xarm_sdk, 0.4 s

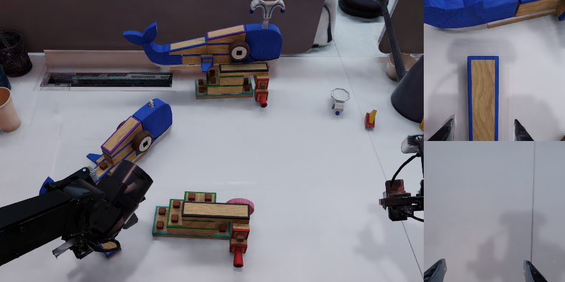R 343 -335 167, 57 7 -82, 11 -99 0, 60. L 325 207 69, 39 29 -87, 63 -78 2, 46. Camera 6 2 707, 64 0 -77, 1 -100 1
right.set_servo_cartesian([342.7, -334.9, 167.1, -179.7, -35.2, 6.1])
right.set_gripper_position(575)
left.set_servo_cartesian([324.9, 207.0, 68.7, 178.7, -29.1, 39.3])
left.set_gripper_position(438)

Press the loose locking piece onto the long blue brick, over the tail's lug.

right.set_servo_cartesian([342.7, -334.9, 167.1, -179.8, -35.2, 6.1])
right.set_gripper_position(569)
left.set_servo_cartesian([329.2, 213.6, 57.3, 180.1, -30.1, 39.5])
left.set_gripper_position(441)
